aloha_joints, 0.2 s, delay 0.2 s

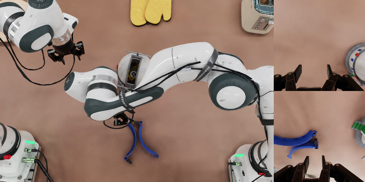R joints 48 55 43 -75 -32 80 11, 143 16 107, -6 -58 -81, 100 -10 -1, 36. L joints -42 -18 6 -148 5 131 -60, 345 286 223, 2 1 -100, 35 -94 0, 65. Camera -143 -27 1090, 38 3 -92, 6 -100 0
[-0.740, -0.306, 0.110, -2.577, 0.083, 2.281, -1.045, 0.72, 0.831, 0.959, 0.755, -1.310, -0.558, 1.390, 0.186, 0.40]

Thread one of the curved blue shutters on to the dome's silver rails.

[-0.740, -0.306, 0.110, -2.577, 0.083, 2.281, -1.045, 0.72, 0.867, 0.978, 0.746, -1.249, -0.572, 1.332, 0.163, 0.40]
